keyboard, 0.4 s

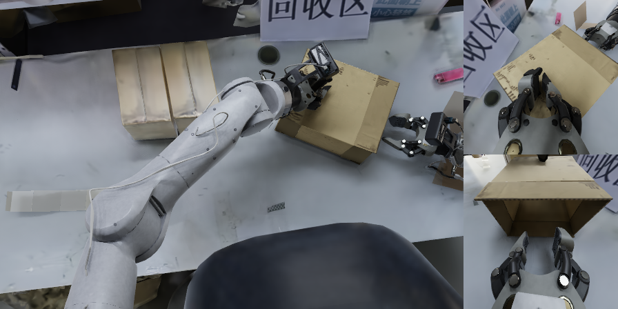R 394 915 277, -90 26 36, 38 0 93, 51. L 219 835 357, 78 49 39, 45 0 -89, 0. Camera 969, 0 97 23, 100 0 0

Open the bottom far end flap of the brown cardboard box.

R> d9 r9 s3 x1
